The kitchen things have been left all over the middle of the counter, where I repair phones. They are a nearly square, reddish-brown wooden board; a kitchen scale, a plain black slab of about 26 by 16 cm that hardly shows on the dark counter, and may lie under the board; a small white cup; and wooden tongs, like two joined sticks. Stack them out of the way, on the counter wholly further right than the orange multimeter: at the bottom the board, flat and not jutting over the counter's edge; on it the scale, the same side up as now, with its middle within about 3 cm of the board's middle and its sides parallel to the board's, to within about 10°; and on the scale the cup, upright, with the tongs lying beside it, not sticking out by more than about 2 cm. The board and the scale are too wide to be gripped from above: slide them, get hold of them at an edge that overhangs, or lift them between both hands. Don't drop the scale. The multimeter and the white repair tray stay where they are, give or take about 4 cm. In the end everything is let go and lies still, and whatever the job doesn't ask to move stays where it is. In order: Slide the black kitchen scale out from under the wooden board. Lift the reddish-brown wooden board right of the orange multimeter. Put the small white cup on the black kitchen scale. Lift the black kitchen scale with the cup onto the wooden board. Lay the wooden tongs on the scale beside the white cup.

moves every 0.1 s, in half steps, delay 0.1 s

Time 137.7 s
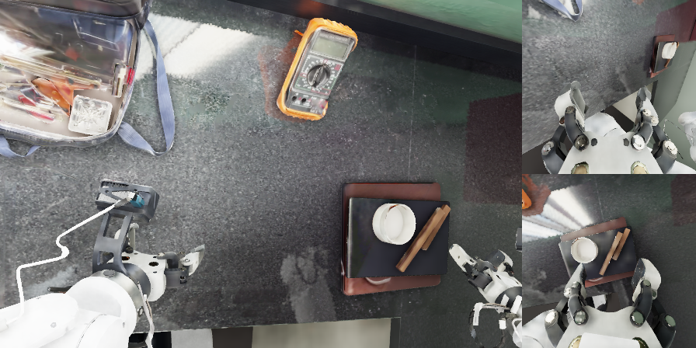C565 R681669217516583554596500472084e677649111 L546680226560575527580441487090e434618185

hold
hold
hold
hold
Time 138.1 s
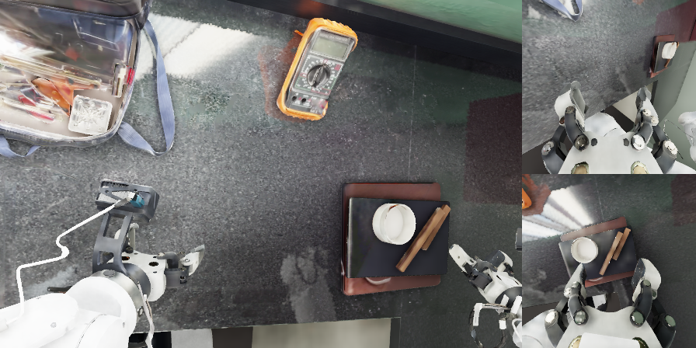C565 R681669217516583554596500472084e677649111 L546680226560575527580441487090e434618185

hold
hold
hold
hold
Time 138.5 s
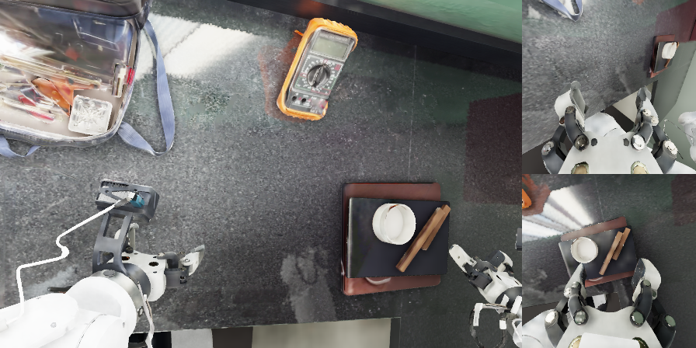C565 R681669217516583554596500472084e677649111 L546680226560575527580441487090e434618185

hold
hold
hold
hold
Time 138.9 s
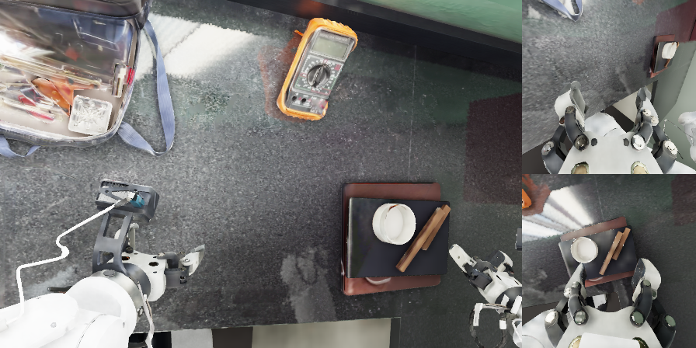C565 R681669217516583554596500472084e677649111 L546680226560575527580441487090e434618185

done
